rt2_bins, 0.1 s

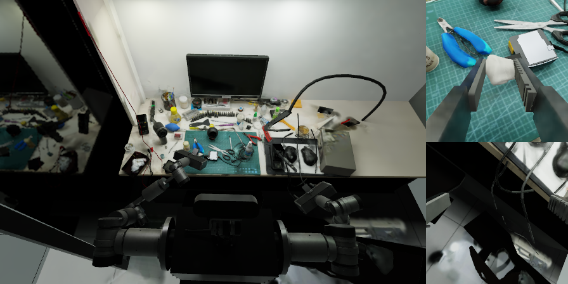R 312 -398 131, 57 0 -82, 49 -80 34, 92. L 538 128 79, 64 -30 -71, -41 -91 1, 26. Camera -147 21 1200, 57 3 -82, 3 -100 -1

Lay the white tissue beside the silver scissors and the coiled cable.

0 128 128 128 128 128 128 0 132 118 135 128 127 124 255
